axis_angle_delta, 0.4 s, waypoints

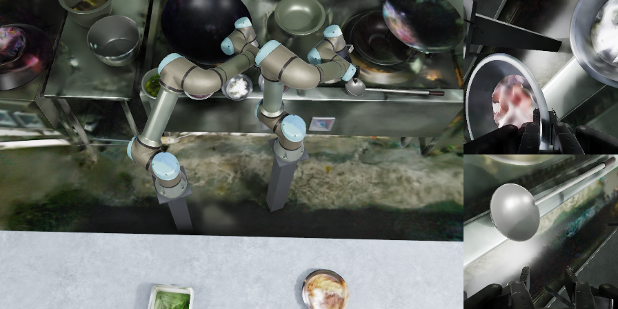R 187 -702 184, -40 -36 -84, -65 -53 54, 45. L 406 -322 125, -43 -27 -86, 80 33 -51, 12. Camera -880 293 1920, 44 -15 -89, -32 -95 0

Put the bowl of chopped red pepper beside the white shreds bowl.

right position: 0.0 0.0 0.0; gripper: 4.5
left position: 2.7 -0.8 -8.4; rotation: -0.21 -0.98 0.08 1.0; gripper: 0.0
